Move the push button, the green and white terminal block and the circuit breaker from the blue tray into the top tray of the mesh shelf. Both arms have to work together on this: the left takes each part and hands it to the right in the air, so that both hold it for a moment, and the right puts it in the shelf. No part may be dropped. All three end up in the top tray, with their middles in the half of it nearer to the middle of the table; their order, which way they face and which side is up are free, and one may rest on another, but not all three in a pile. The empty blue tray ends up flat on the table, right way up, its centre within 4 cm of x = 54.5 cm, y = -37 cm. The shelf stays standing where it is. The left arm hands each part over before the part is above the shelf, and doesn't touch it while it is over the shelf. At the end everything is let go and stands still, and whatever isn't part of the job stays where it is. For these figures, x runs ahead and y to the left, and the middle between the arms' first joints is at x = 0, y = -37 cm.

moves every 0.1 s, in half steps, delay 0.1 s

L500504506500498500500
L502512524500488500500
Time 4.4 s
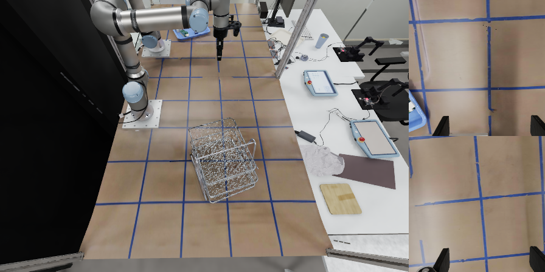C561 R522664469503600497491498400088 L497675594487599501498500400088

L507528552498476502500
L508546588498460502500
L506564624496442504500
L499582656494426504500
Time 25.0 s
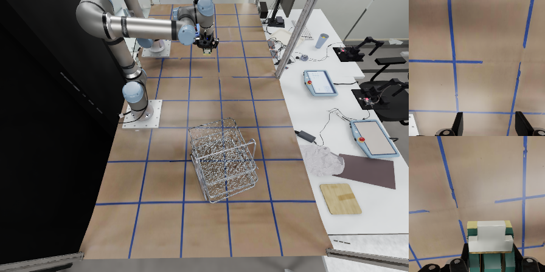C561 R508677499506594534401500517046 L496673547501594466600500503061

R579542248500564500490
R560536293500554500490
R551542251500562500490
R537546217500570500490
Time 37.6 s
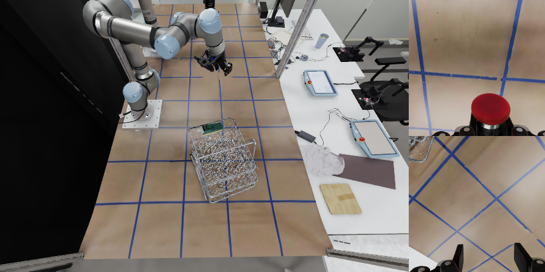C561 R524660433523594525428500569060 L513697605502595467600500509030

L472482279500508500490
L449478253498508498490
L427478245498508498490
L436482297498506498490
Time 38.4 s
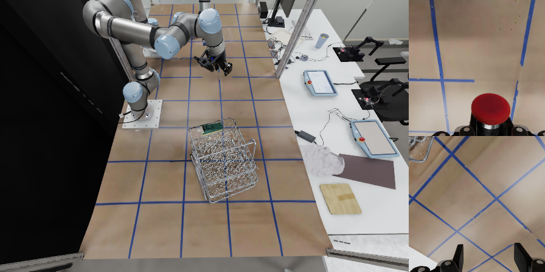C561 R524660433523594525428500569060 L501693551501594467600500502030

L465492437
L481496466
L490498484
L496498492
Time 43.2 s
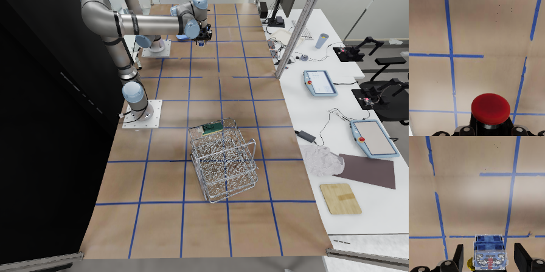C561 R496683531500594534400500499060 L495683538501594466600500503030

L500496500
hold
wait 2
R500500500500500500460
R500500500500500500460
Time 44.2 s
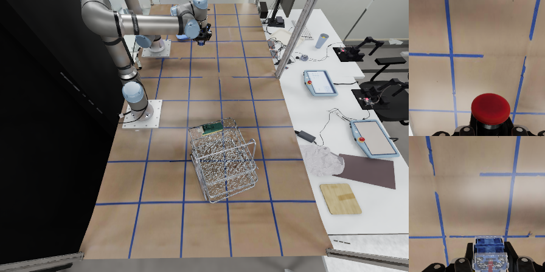C561 R496683531500594534400500499038 L495683538501594466600500503030

R500500500500500500462
R500500500500500500462 L500500500500500500534
L500500500500500500534
L500500500500500500534
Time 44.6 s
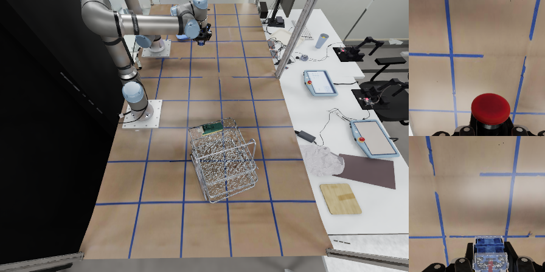C561 R496683531500594534400500499038 L495683538501594466600500503030

R500498500 L500498500500500500534
R500486480 L498486518500500500526
R501474462 L499474538500500500510
R511452432500504500490 L507454570500504500500
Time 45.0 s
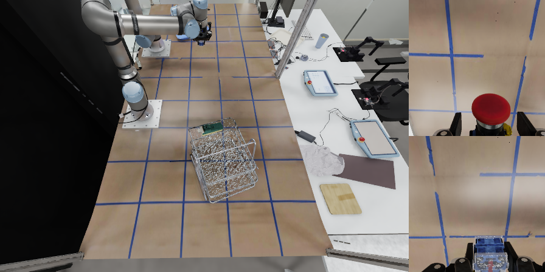C561 R496683530500594534400500499038 L495682539501594466600500503064

R522434408500508500490 L516436596500510500500
R542422395500514500490 L532424611500518500500
R558416389500520500490 L544416621500526500500
R560422399500522500490 L546422611500528500500
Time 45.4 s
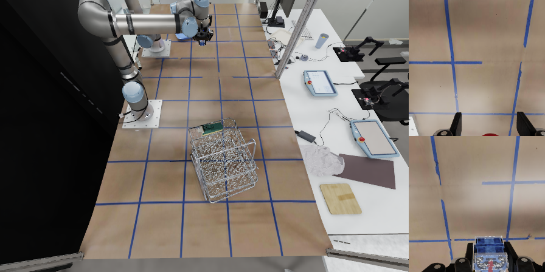C561 R499676520501594534400500502038 L497676548500594466600500499064

R558430411500520500490 L546430599500526500500
R543448437500516500490 L533454571500520500500
R527466459500510500490 L521472546500512500500
R516480480 L513486526500506502500
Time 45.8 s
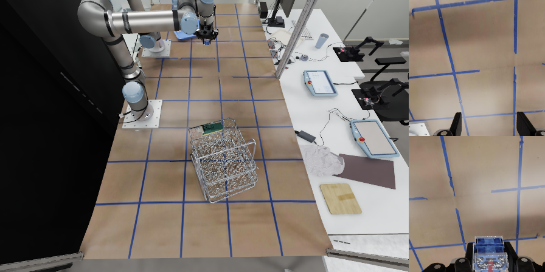C561 R505668509503594533401500510038 L502667560496594466599500489064

R508490490 L506494514
R504496496 L504498508
L502500506
L502502504
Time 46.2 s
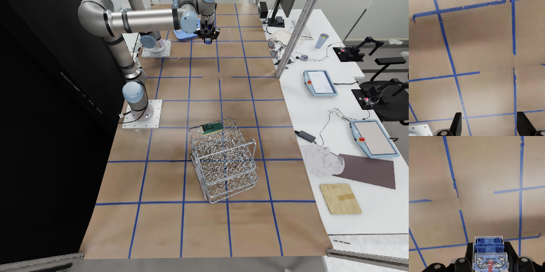C561 R507666508504594533401500512038 L503665562495594466599500487064

hold
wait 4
R504502492500502500490
R521508466500508500490
R545518425500518500490
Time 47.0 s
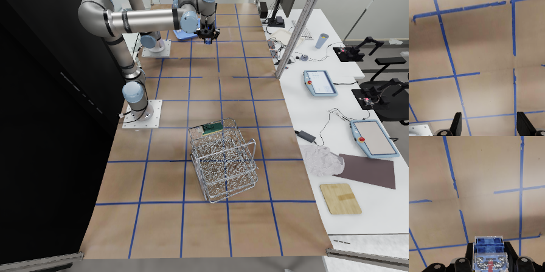C561 R507666507504594533401500512038 L504666563495594466599501487064

R572530373500528500490
R592542318500540500490
R605554262500552500490
R582544300500544500490
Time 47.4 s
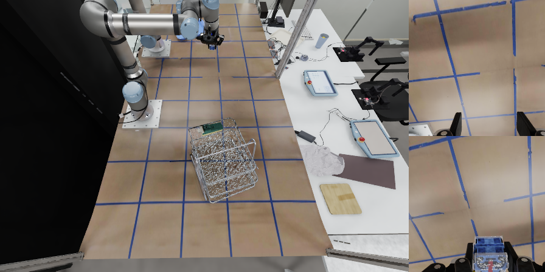C561 R515669494508594533403500523038 L503666563495594466599501487064

R579552262500550500490
R569558223500556500490
R550548271500546500490
R537556227500554500490
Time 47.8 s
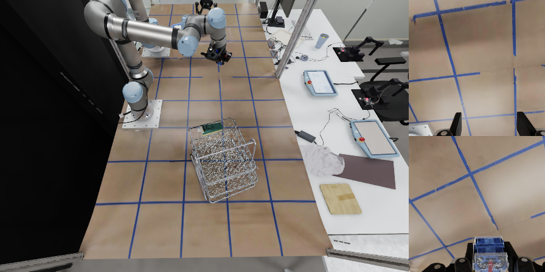C561 R525675465514594530410500543038 L503666563495594466599501487064

R520542298500540500490
R505550250500550500490
R484558208500560500490
R481548256500550500490
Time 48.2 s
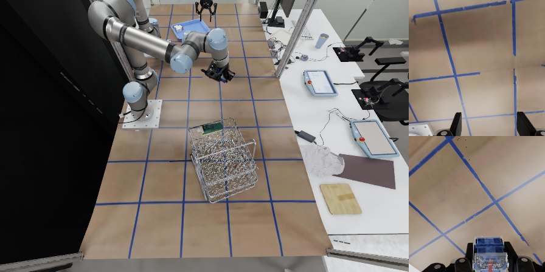C561 R529681436520594527420500560038 L503666563495594466599501487064

R457554225500556500490
R460540299500540500490
R436546269500548500490
R413552252500552500490
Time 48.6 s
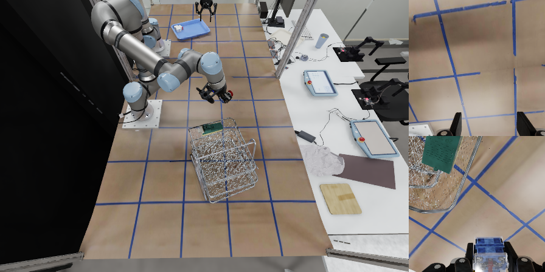C561 R526687405526594522435500576038 L503666563495594466599501487064

R424542299500544500490
R404544290500546500490
R394544300500546500490
R386542308500546500490
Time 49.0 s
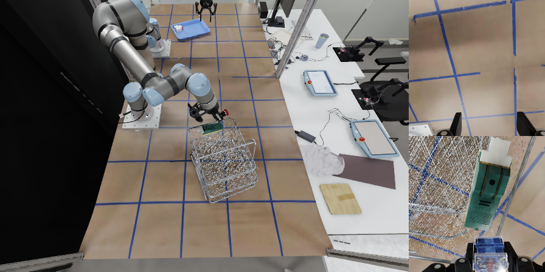C561 R516692379530594516452500587038 L503666563495594466599501487064

R391538330500540500490
R411530372500532500490
R438520417500520500490
R463512453500512500490
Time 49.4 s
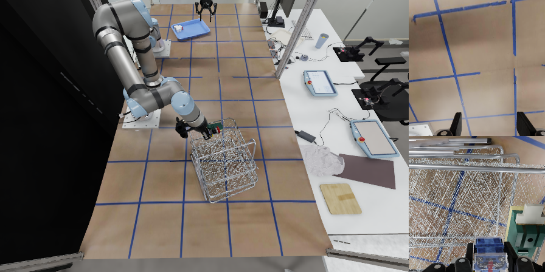C561 R504697358532594511467500594038 L503666563495594466599501487064

R480506476500506500490
R490504488
R496502496
hold
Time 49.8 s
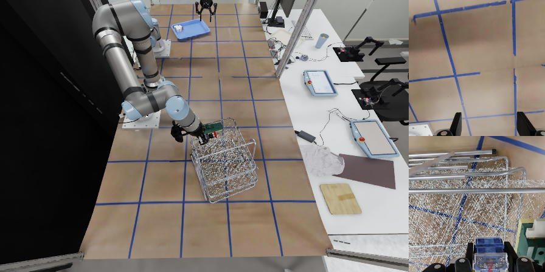C561 R500698354532594510471500596038 L503666563495594466599501487064

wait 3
L502502504
L506508516500502498500
L515518536502506496500
L525532562504508494500
L532548589508512494500
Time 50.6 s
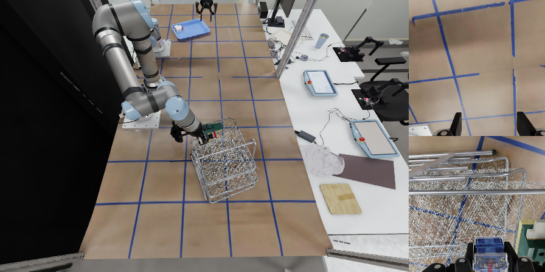C561 R500698354532594510471500596038 L504666564495594466599500486064

L538562615510516494500
L541576643512518494500
L541588667512522492500
L536598691514524494500
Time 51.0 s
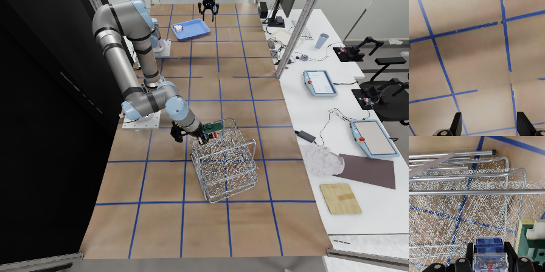C561 R500698354532594510471500596038 L509673577497595470598497480064

L526606712514528494500
L512612730514530496500
L497618742514534498500
L490592688512526498500
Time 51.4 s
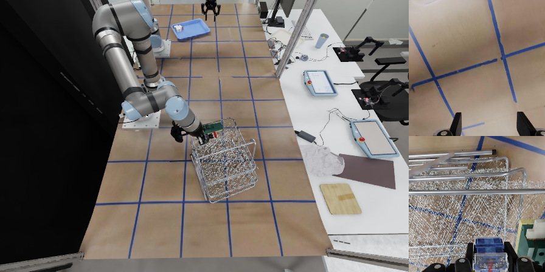C561 R500698354532594510471500596038 L513685602497597476595496469064

L476594695510528500500
L458598701510530502500
L438608721510534504500
L445586677508526504500
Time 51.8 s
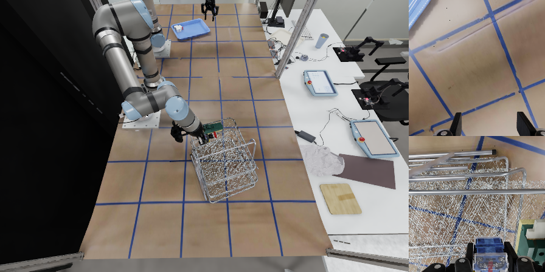C561 R500698354532594510471500596038 L511696627495598481590497457064

L428590683506530506500
L410594684504532508500
L388602696502536510500
L366608701500538512500
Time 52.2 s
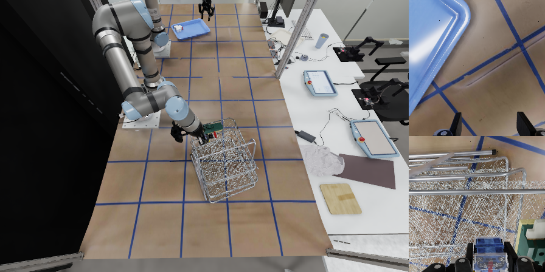C561 R500698354532594510471500596038 L502707650491598485584500446064

L389584652500530510500
L377582642498530510500
L367580633494530510500
L351582631492532510500
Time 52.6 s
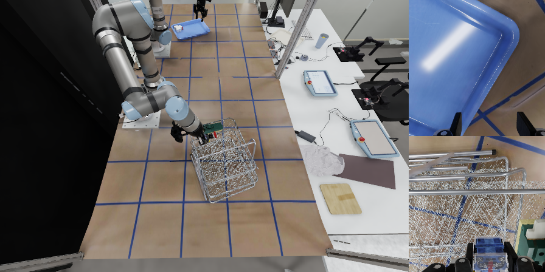C561 R500698354532594510471500596038 L488718671485598487576504435064

L338584625490532512500
L334580613488532512500
L336574597488532510500
L344568581486530510500
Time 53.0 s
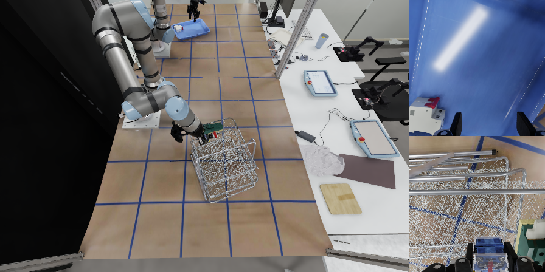C561 R500698354532594510471500596038 L470728686478597487566504425064

L355560565486526508500
L371552549486522508500
L391542536488518506500
L412534524490516504500
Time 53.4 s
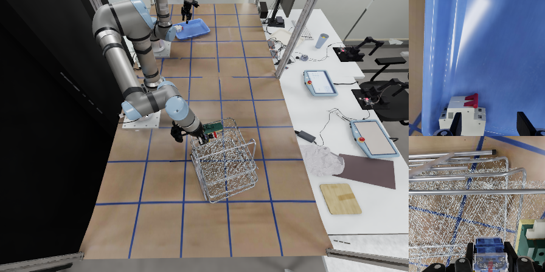C561 R500698354532594510471500596038 L453735695473595484557502418064

L436524515492512502500
L458516509494508502500
L476510504
L486506500
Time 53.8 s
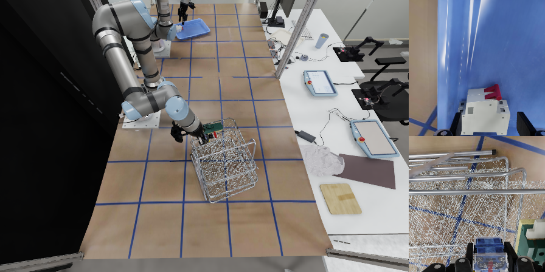C561 R500698354532594510471500596038 L444738698471594483552500415064

L494504500
L496504498
L498502498
hold
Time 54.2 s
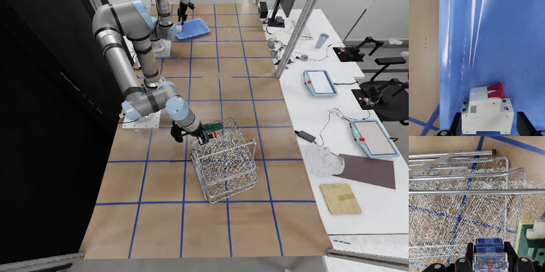C561 R500698354532594510471500596038 L443739698471594482552500414064

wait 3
R502510500 L498508500
R502520500 L498516500
R504530500 L498522500
R502540500 L496526502
R502544502 L498530502
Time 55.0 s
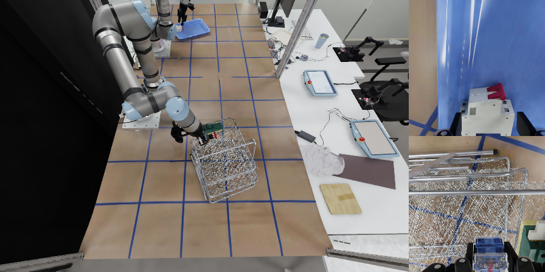C561 R501699354533594509471500596038 L443740698471594482552500414064

R500544502 L498530502
R500546502 L498532502
R500546502 L500532502
R500546502 L500532502
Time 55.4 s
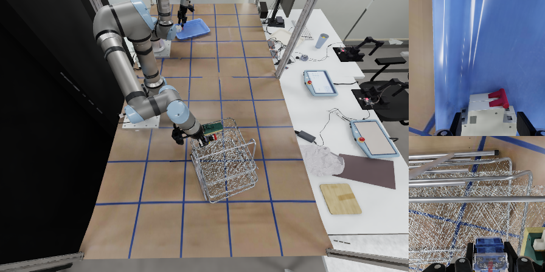C561 R501704354533594509471500596038 L442744698471594482552500414064

R500546502 L500532502
R500540502 L500528502500498500491
R500532502 L500524500500498500491
R500524502 L500516500500498500491
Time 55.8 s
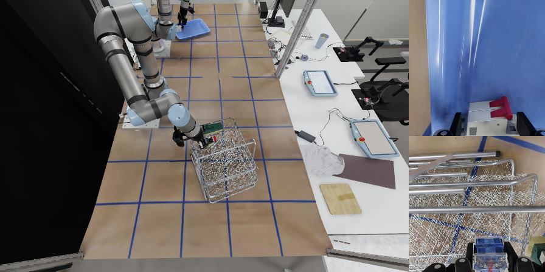C561 R501709354533594509471500596038 L442748698471594482552500415064

R500518502 L500512500
R500512502502500500517 L500508502500500500460
R500510502502500500517 L500504502502500500460
R500508502502500500517 L500502502502500500460
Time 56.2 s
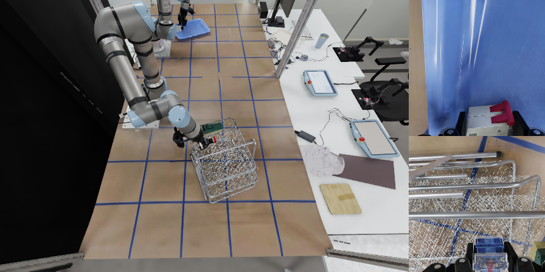C561 R501710354533594510471500596038 L442749698471594482552500415054

R500506502500500500517 L500500502502500500460
R500478502500500500516 L500472500500500500460
R500448502 L500444500500500500460
R508408520500496500533 L516406488500494500460
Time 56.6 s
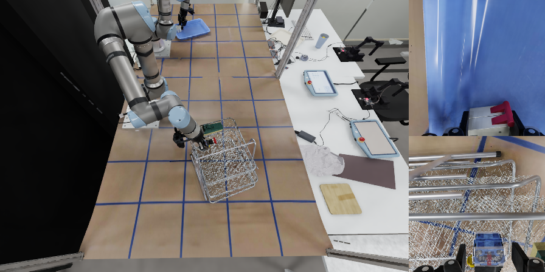C561 R501711354532594510471500596055 L442749698470594482552500415047

R517374536500492500533 L534376477502488498460
R531368571500484500533 L563370453502476498460
R546372601500476500533 L589372430502466498460
R554378623500470500523 L606380414500458500490
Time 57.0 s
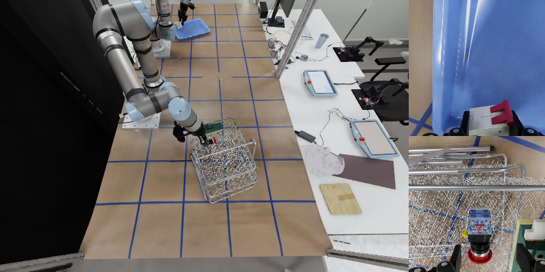C561 R503699358532594511468500595072 L446737695472594480557500417046

R546410601500476500509 L587412430500466500490
R548414609500474498500 L593414424500464500490
R550414615498474498500 L596414420500462500490
R556406627498470498500 L608408412502458500490
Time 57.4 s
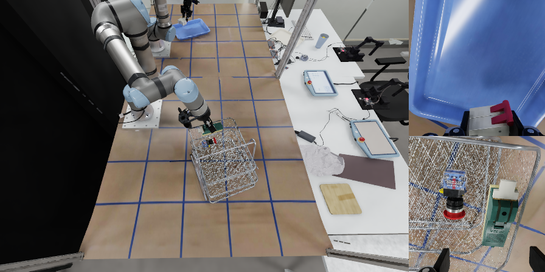C561 R509687371531594515458499591087 L457725686475594476569500427046

R561400639498468500500 L618402404502454500490
R548420609500474500500 L593422424502464500490
R548418613500474500500 L597420422500462500490
R550416615500474500500 L598416420500460498490
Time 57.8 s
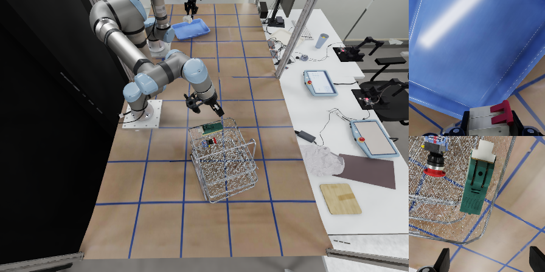C561 R515676386529594518447500585087 L469714675479594472580500440046

R557408629500470500500 L610408412500456498490
R554412625500472500500 L606412414500458498490
R550418617500472500500 L600416418500460500490
R536440583500480500500 L573438441500472500490
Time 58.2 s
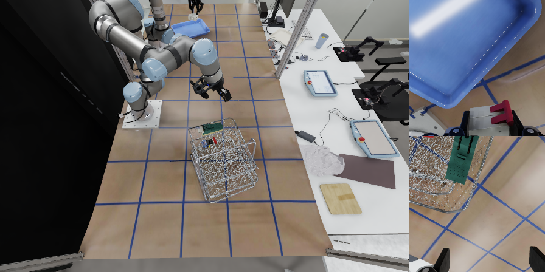C561 R522666400527594522438500578087 L482705666484594469589500455046

R523460556498488500500 L547458461502482500490
R513478530498494500500 L528476477502490500490
R506488516 L514488490
R502494506 L508492496
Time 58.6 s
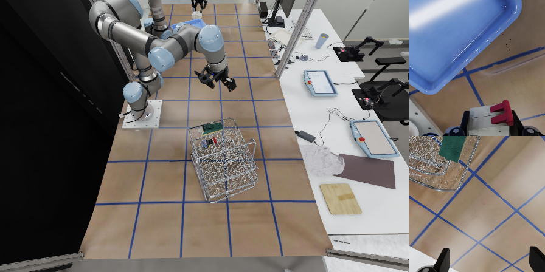C561 R525661408525594523433500574087 L488699660487594468593501464046

R500496504 L504494498
L504496500
hold
hold
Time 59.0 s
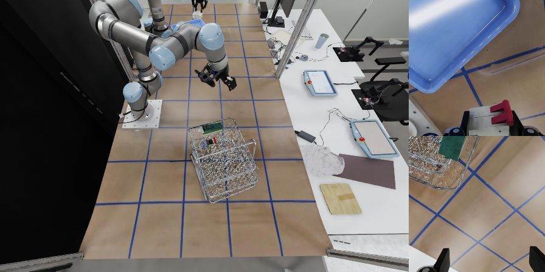C561 R526660409525594523433500574087 L489698659487594468594501465046

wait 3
L502500496
L510500484500498500490
L525500464502496500490
L541500435506492500490
L556500407508488500490
L568502377510486500490
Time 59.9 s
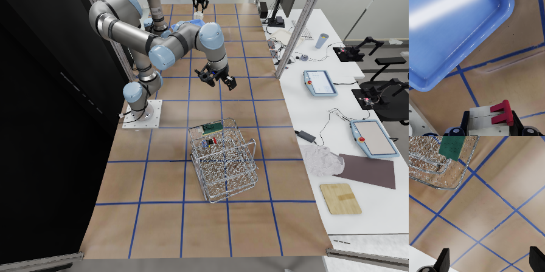C561 R526660409525594523433500574087 L492698656488594469594501466046

L575500347510484500490
L578500318508482498490
L576496292508478498490
L568494269506478496490
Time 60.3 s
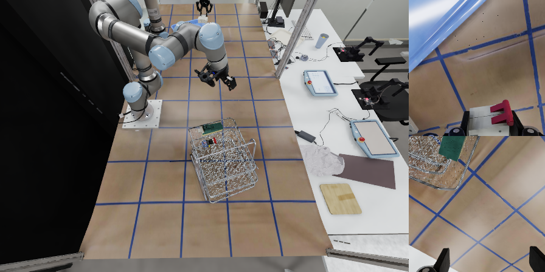C561 R526660409525594523433500574087 L501698639491596473596502472046

L555492249504476496490
L536494303502482498490
L522492294500482498490
L508490284498480498490
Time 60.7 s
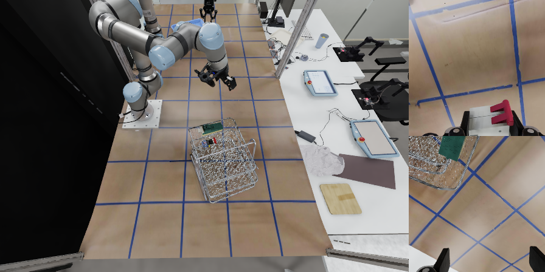C561 R526660409525594523433500574087 L509697612495596474598500481046

L493486260496480498490
L479484244494478498490
L476488300494484498490
L464486305494484500490
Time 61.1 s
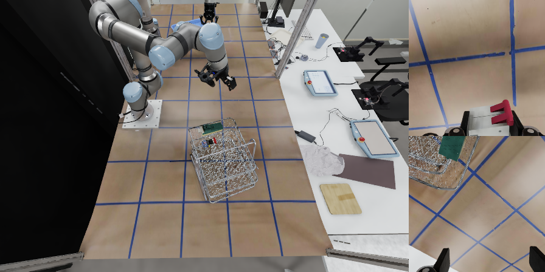C561 R526660409525594523433500574087 L509695585498596473599499489046

L452486311492484500490
L442484309492484502490
L434484315490486502490
L435486335490488504490
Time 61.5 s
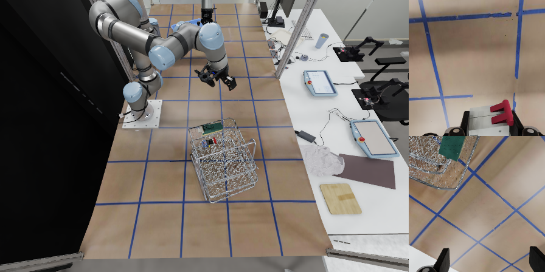C561 R526660409525594523433500574087 L505693561500595470600499496046

L439488365492490504490
L452492401494492502490
L467496437496496502490
L479498464
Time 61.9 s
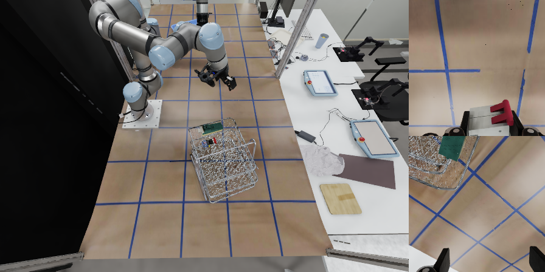C561 R526660409525594523433500574087 L498692544500594467600500500046

L490500482
L494502492
L496502496
hold
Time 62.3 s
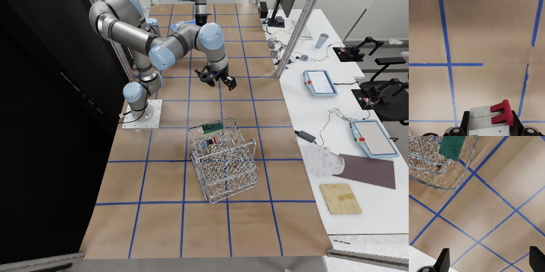C561 R526660409525594523433500574087 L496691541500594466600500500046

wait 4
R504502512500496500500
R511508546500490500500
R520520602500480500500
R527532668500468500500
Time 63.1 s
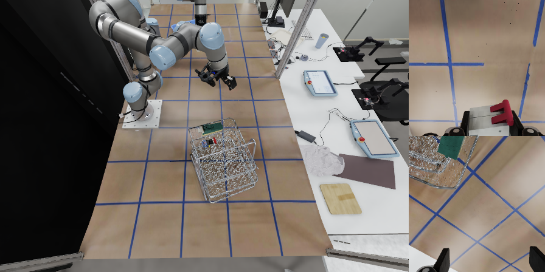C561 R526660411525594523431500573087 L496692541500594466600500501046

R527546734500456500500
R518540700500462500500
R505546742500454500500
R483554782500446500500
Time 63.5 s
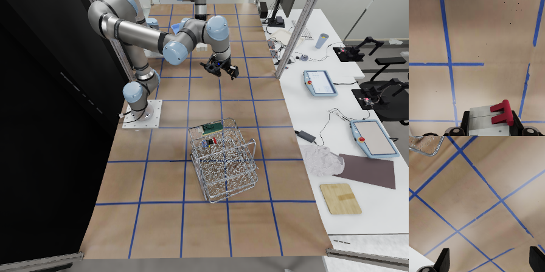C561 R529665433521594527421500562087 L496692541500594466600500501046

R483544732500456500500
R457552773500448500500
R462538701500462500500
R435546741500454500500
